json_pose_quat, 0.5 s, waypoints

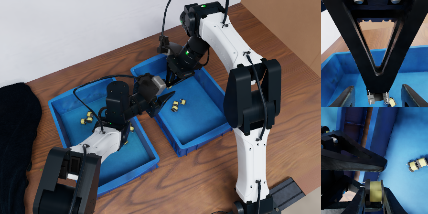R 418 -246 173, 7 49 -87, 22 -86 -46, 15. L 417 -232 152, 18 -97 -14, -97 -16 -16, 46. Camera -16 12 834, 47 -24 -85, -46 -89 0
{"right": {"position": [0.418, -0.246, 0.173], "rotation": [0.248, -0.962, -0.098, -0.063], "gripper": 0.015}, "left": {"position": [0.417, -0.232, 0.152], "rotation": [0.376, 0.539, -0.529, 0.538], "gripper": 0.046}}

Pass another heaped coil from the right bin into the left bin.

{"right": {"gripper": 0.009}, "left": {"position": [0.418, -0.232, 0.152], "rotation": [0.375, 0.539, -0.528, 0.539], "gripper": 0.009}}
